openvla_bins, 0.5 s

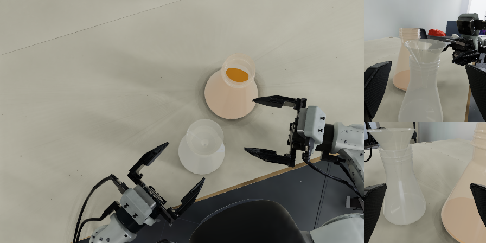R 125 7 846, -98 -18 9, 20 -95 24, 82. L -1 71 802, 71 -70 0, 69 70 -17, 78. Camera 933, 0 -23 -97

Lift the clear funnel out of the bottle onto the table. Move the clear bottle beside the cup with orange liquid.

121 143 129 130 121 118 254 128 128 128 128 128 128 244
